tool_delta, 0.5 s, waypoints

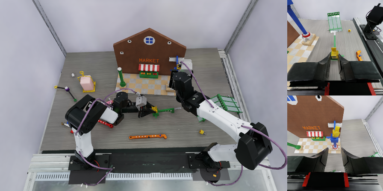R 162 743 533, 7 31 95, 100 2 -8, 46. L 37 885 420, 99 11 7, 7 -1 -100, 22. Camera 966, -2 87 50, 100 2 0

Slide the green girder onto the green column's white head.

R500500500500500500500 L622445414563492485478
